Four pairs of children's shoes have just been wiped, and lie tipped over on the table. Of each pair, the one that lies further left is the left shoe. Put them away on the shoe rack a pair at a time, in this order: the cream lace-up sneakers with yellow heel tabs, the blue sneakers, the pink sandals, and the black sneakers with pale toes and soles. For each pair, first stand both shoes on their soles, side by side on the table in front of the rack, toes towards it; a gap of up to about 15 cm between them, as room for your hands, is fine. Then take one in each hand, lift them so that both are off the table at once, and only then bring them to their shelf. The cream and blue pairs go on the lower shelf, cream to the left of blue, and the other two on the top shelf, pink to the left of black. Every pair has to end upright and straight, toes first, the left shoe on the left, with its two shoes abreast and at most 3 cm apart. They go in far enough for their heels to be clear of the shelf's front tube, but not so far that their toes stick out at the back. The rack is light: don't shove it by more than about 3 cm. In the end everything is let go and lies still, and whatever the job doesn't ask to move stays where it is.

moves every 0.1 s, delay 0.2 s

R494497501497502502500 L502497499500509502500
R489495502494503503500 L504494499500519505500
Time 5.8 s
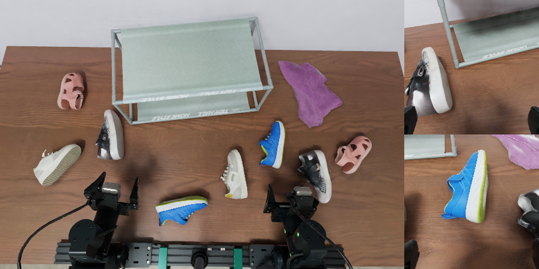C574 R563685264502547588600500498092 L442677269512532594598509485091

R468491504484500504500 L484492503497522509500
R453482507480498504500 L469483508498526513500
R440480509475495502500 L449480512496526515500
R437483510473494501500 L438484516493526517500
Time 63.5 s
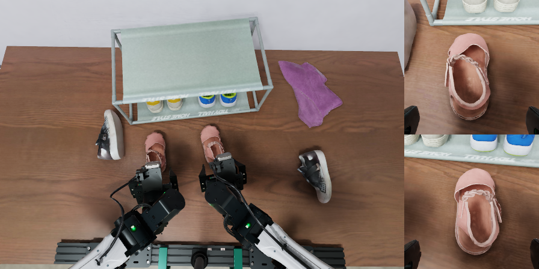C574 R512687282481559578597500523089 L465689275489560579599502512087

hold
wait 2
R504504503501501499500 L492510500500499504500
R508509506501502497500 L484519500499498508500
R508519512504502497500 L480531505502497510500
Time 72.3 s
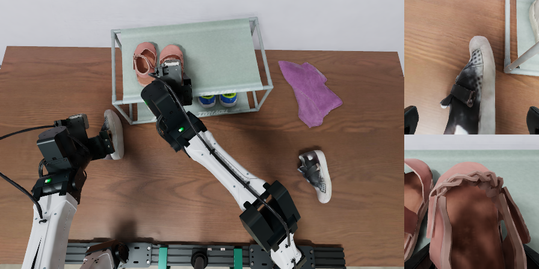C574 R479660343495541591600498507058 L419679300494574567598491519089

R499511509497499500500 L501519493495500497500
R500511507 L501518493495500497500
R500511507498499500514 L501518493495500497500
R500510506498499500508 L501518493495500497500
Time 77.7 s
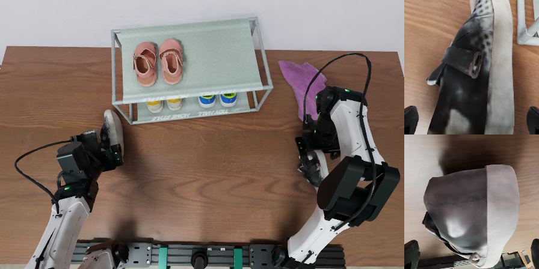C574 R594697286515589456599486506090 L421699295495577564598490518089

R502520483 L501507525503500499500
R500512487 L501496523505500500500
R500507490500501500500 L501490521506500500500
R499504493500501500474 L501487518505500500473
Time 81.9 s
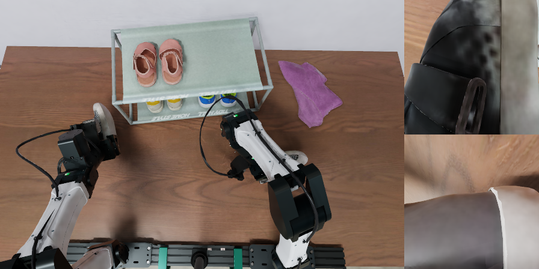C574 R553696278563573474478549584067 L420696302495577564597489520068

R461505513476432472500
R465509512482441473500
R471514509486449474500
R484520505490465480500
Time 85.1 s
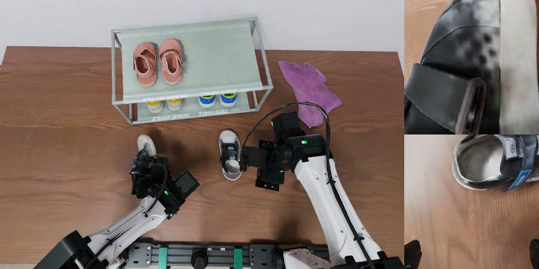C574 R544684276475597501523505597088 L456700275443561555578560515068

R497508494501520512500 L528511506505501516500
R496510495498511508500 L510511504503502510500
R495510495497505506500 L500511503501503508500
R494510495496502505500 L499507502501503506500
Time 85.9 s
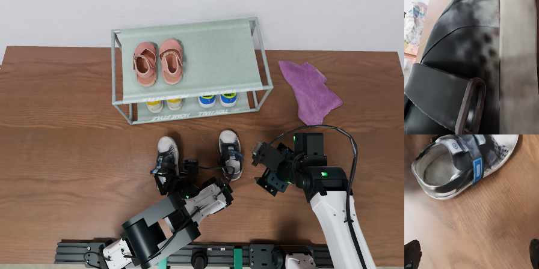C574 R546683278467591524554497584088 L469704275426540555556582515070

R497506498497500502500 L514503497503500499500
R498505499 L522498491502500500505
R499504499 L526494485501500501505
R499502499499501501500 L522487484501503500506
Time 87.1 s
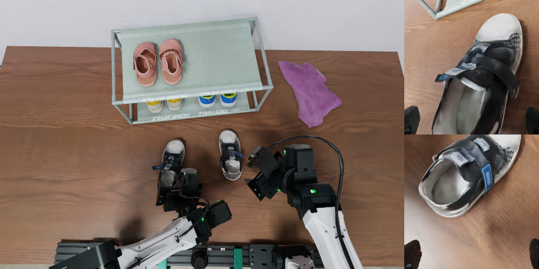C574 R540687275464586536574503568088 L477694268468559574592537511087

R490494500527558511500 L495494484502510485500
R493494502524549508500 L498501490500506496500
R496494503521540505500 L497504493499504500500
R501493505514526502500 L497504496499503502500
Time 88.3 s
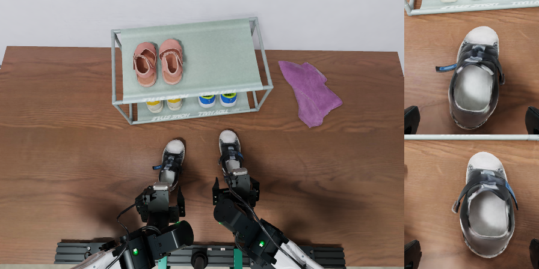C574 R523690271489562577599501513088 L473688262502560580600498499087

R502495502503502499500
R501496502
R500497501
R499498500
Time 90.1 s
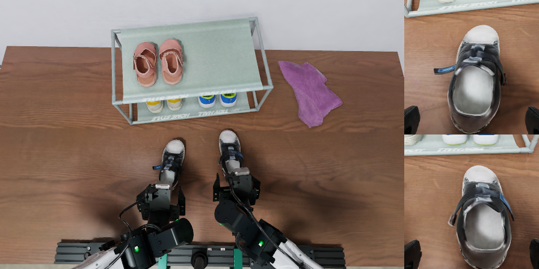C574 R524690274490555583599502510088 L473690263503559581600501496087

R521545505503501490500 L494542512498509506500
R520542504501501491500 L496538510499507505500
R514531505501500493500 L497528508500504503500
R512525504500500494500 L496523505500502503500
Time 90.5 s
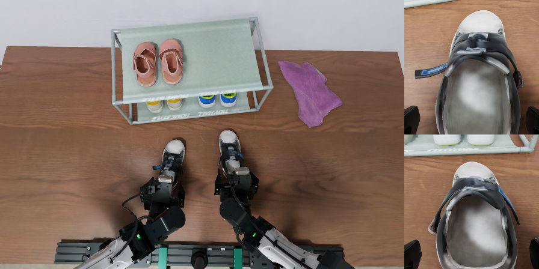C574 R525700279491545589600503508088 L472703270507557582599502490087

R509517501499500495500 L496514503
R507513498499499496500 L496509501499501501500
R506508497499499497469 L496504500499501500467
R507508496498499497469 L497503499499501500468
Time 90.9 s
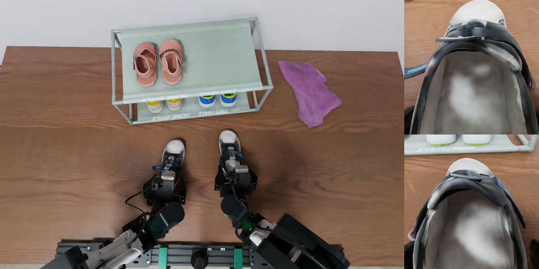C574 R526705283493541591600502507088 L473708272508556583599503488087

R504507495498498497483 L496504499499501501484
R501506495498497497488 L496503499499501501491
R501505495498498498488 L497502499500501500490
R501505496498498498488 L498501500500501499490
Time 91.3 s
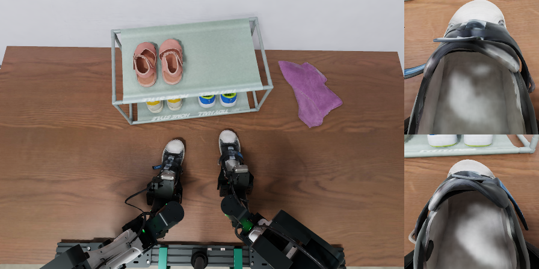C574 R526705283493540591600502507066 L473708272509555583599502488064

R500495498500498499490 L502489502502501497490
R498486499501498501490 L507477503503501495490
R499474499 L507465502503501496490
R499463499502498501490 L508455503504501495490
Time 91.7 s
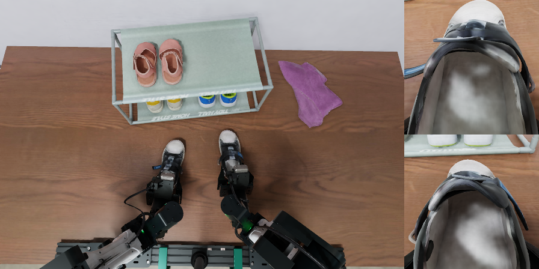C574 R526705283493541591600501507066 L473708272509556582599503487064

R499461500502499501490 L510452506504501494490
R498463501502499501490 L510455507504501495490
R497476502 L510468506503501496490
R496485503502499502490 L509478506504500496490
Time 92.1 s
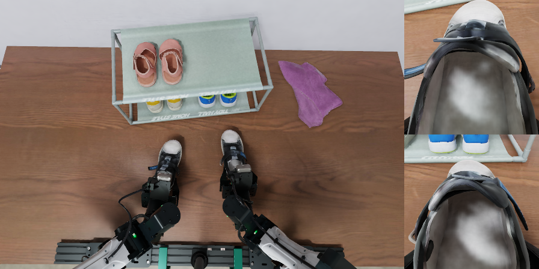C574 R527697281493544590600499508066 L471700270509558581599504486064

R497493503 L508483506504500496490
R498495502 L507485506503500496490
R497494502 L508485506503500496490
R497494502 L508485506503500496490
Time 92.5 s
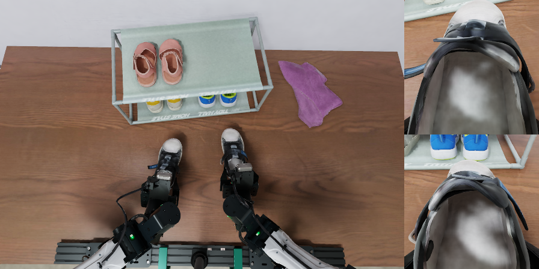C574 R527693281493543590600499508066 L471697271509558581599504486064

R498495502 L506487505503500496490
R499497501 L504491503502500498490
R499498500 L502495501
L501497501
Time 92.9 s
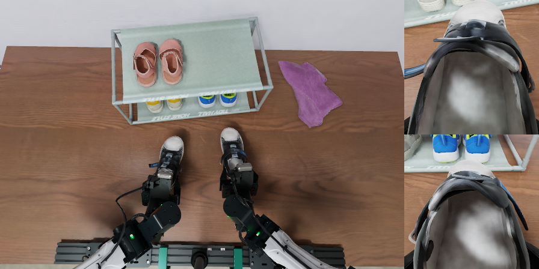C574 R526692281492543590600500509066 L473694272511556582599502486064

hold
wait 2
R499491504501498500504 L499500500500500500504
R499482507502496500500
R502462514503495501500
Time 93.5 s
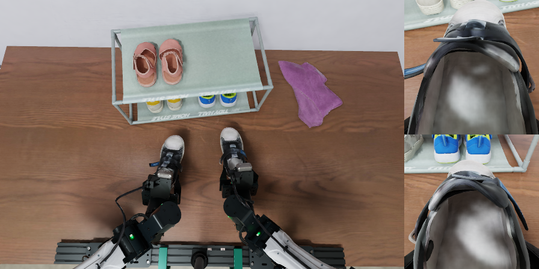C574 R526692281492542590600500509066 L474693272511555583599501486064

R506448519503495500500
R509432524504495501500
R510424526504494501500
R509435531501494500500
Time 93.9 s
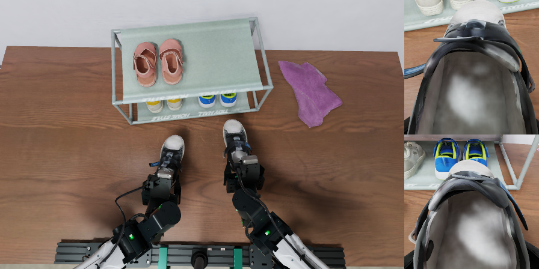C574 R529679286490541591599500511066 L474693272511555583599501486064

R507447535499494499500
R500470544498495499500
R496487552497495499500
R491502560496496499500
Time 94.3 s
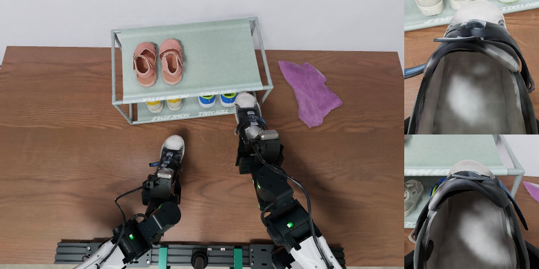C574 R534656298490538592599500511066 L474693272511555583599501486064

R489506565497497500500
R487507567498497500500
R489508568
R490508569
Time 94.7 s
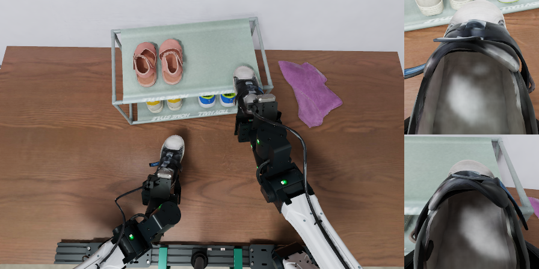C574 R533654319490540591599499511066 L474693272511555583599501486064

R490507570
R491510564499499501500
R492513557
R495519541497499500500
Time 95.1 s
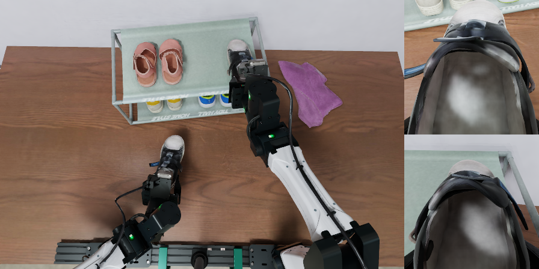C574 R529655342489540591599499512066 L474693272511555583599501486064

R498524529495499500500
R500526515495499500500
R501524508495500500500
R501522504495500500500
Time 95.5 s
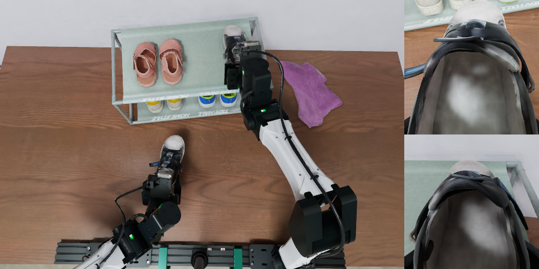C574 R528658355489541590599499512066 L474693272511555583599501486064

R501522504496500500500
R501519502496500500514
R502518500496500500514
R500513494496499500509 L503502499
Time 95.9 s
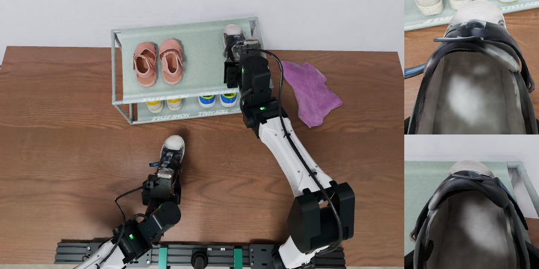C574 R527658356489541590599500512069 L474693272511555583599501486064

R498509487496499500500 L506503498499501502500
R498503474496499500500 L508498502500498501500
R499496461496498500500 L510490506502495499500
R501492447497498500500 L524469516504491496500
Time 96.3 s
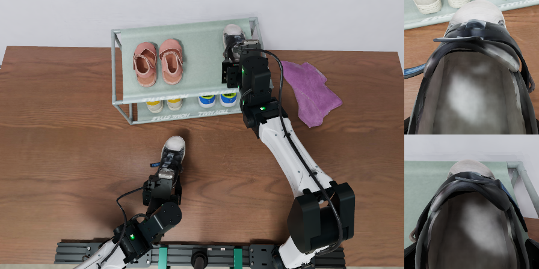C574 R528658355489542590599500512079 L474694271512556582599502485064

R503492439497499500500 L536453524506487494500
R508498434496498500500 L549441531507485493500
R513501433495498500500 L553436533508483493500
R529506436492498499505 L554437533507483494500
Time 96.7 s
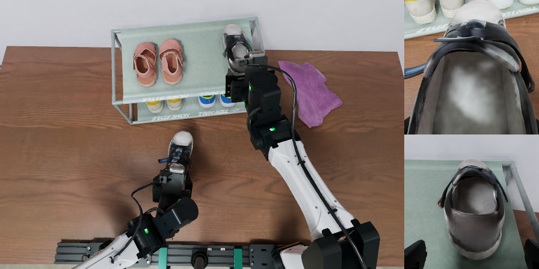C574 R529650339487540591599500514079 L483686275507556582599504489064

R541509440490498499505 L554437532507483494500
R550510447489498499508 L547444537506485497500
R552511452488498499506 L540450542506486499500
R535512465490497500500 L525467550503490501500
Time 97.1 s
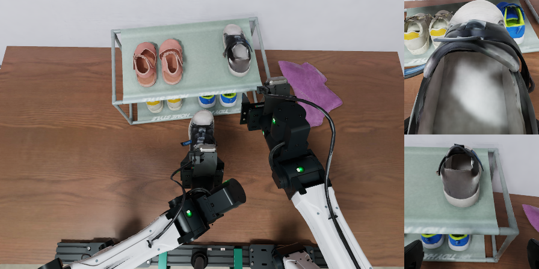C574 R540644318488544589599499513086 L502667286496555584600505502064

R520514477492497500500 L513480557501494502500
R508520486492497500500 L498494565500496503500
R505522490492498501500 L494503568498500504500
R502521493493498501500 L494507570498502503500
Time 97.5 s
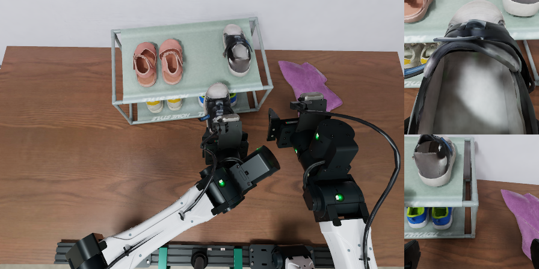C574 R554641308491549587599499511090 L512656302489553584599504511064

R500520495494499501500 L495508571498502502500
R500519496494499501500 L496507571
R500519496494499501500 L497506571500502500500
R500519496494499501500 L497507565500502499500
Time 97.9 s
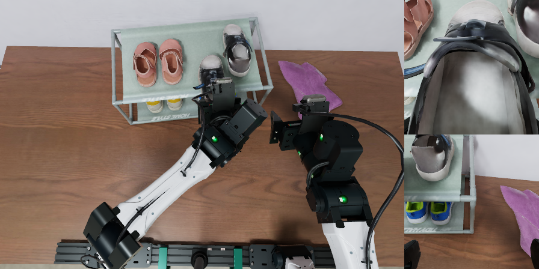C574 R555641307490550586599499512090 L509657325486554583599505514064

R500518496495499501500 L497509559500501499500
R499517497495499501500 L499513543498501499500
R499514497496499500500 L499518529497500499500
R500508499 L500523514496500500500
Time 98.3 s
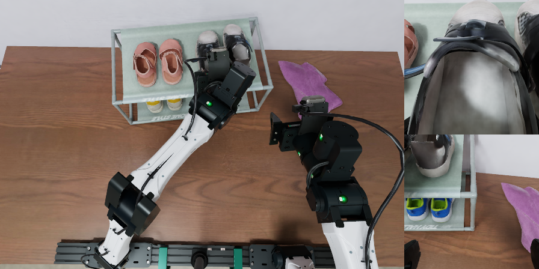C574 R555643306490552585599500512090 L507659346486554583599503514064

R500506500 L500525507496500501500
R500504500 L499523504496500501500
R500503500 L499523504496500501500
R500502501 L500520503496500501514
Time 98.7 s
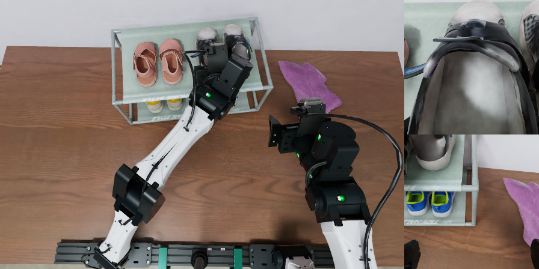C574 R555645305489554584599500513090 L506661350486555582599503514064

L500516502497500501514
L505508495498501500509
L509500488499501499500
L509494475
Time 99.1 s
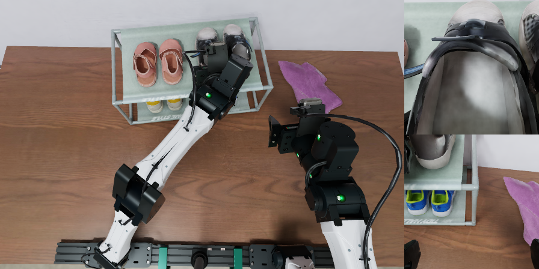C574 R555646305489554583599500513090 L506661350486555582599503514077

L508486463499499499500
L507477449
L506471441503497497500
L499474435503497497500
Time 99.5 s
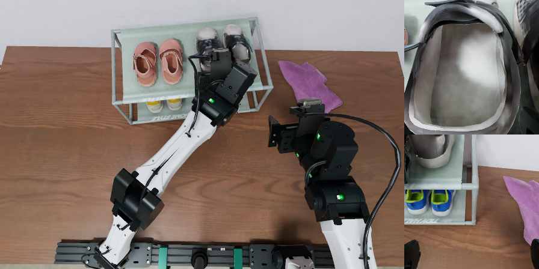C574 R555646306489554583599500513090 L509661343487557581599505512077

L493480432502497498500
L478486433501497499507
L465488435502497498507
L458490442502497498510
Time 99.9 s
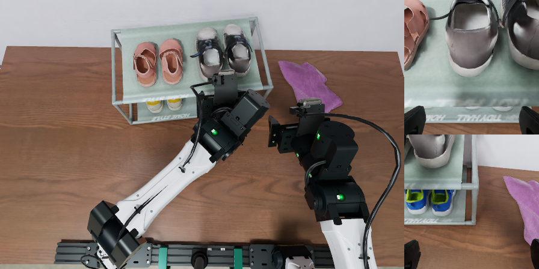C574 R555646306489554583599500513090 L510652321489556582599504511079

L457490449502497497508
L469496464501498498500
L480503475
L491509487
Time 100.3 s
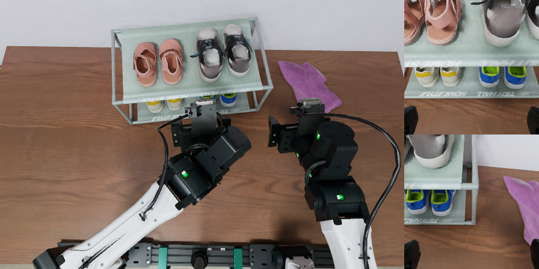C574 R555646306489554583599500513090 L497646302490554584599501511090

L496512493498499502500
L497510496
L497509496
L497508496
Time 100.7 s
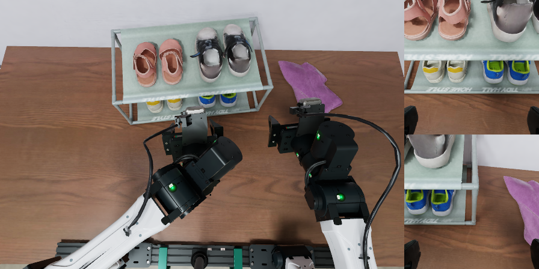C574 R555646306489554583599500513090 L494645299491554584599500511090

L497508496
L498505497
L499503498
hold
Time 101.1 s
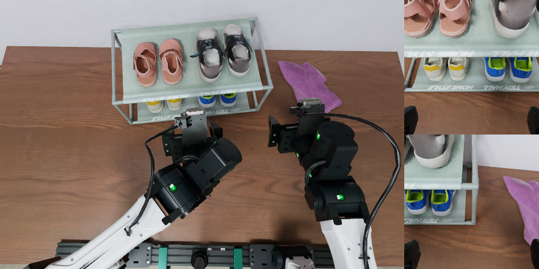C574 R555646306489554583599500513090 L493647298490555583599501511090

hold
hold
hold
hold
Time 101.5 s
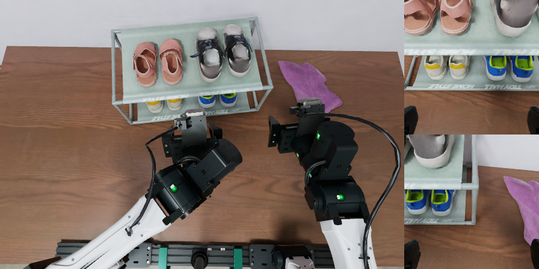C574 R555646306489554583599500513090 L493647298489555583599501512090

hold
hold
hold
hold
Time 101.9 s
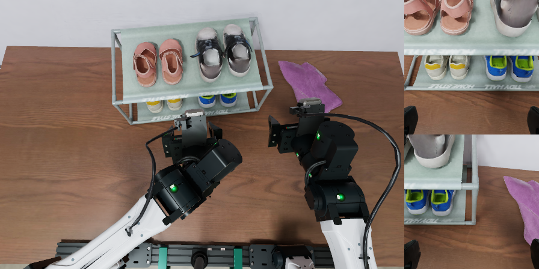C574 R555646306489554583599500513090 L493647298489555583599501512090

hold
hold
hold
hold
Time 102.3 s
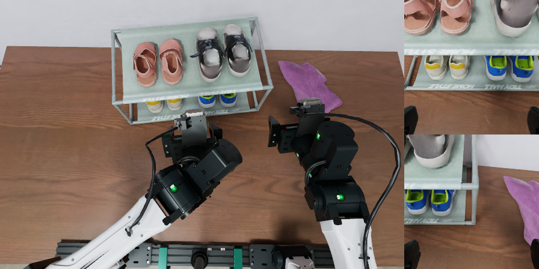C574 R555646306489554583599500513090 L493647298489555583599501512090

hold
hold
hold
hold
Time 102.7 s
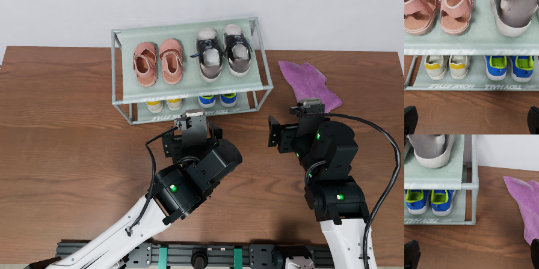C574 R555646306489554583599500513090 L493647298489555583599501512090

done
